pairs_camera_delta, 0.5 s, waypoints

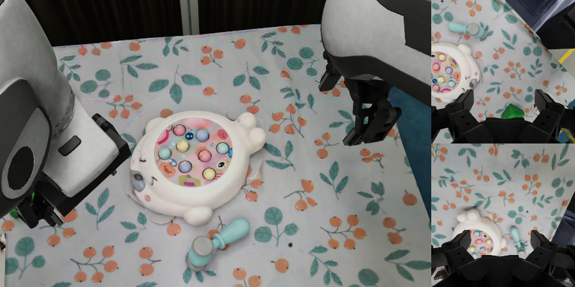R 173 -43 667, -19 50 85, 27 86 -44, 85. L -171 64 609, 3 50 86, -65 66 -37, 85. Camera 834, 0 -46 -89

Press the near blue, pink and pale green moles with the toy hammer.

R: position x=-16 y=-26 z=+54 rotation rx=-2.3 ry=-7.5 rz=-0.5 | L: position x=+71 y=-1 z=+38 rotation rx=-2.2 ry=+13.6 rz=+21.2
